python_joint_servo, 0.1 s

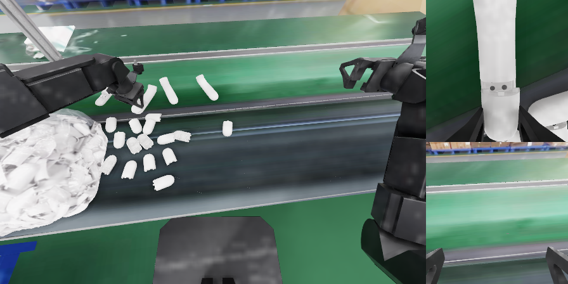R joints -13 25 -15 -111 -30 5 61, 591 -367 226, 93 2 -38, 3 -100 1, 99. L joints 63 -43 -80 71 76 9 -68, 640 303 37, 11 -4 -99, -33 -94 0, 32. Torso joints 100. Base. Camera 219 23 488, 50 0 -87, 0 -100 0
right.servo_j([-0.229, 0.444, -0.264, -1.940, -0.520, 0.090, 1.061])
right.gripper.move(0.099)
left.servo_j([1.092, -0.750, -1.400, 1.238, 1.330, 0.150, -1.186])
left.gripper.move(0.032)
torso.move(0.100)
base.move(0.000, 0.000, 0.000)

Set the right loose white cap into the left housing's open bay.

left.servo_j([1.092, -0.740, -1.401, 1.220, 1.330, 0.142, -1.183])
left.gripper.move(0.026)
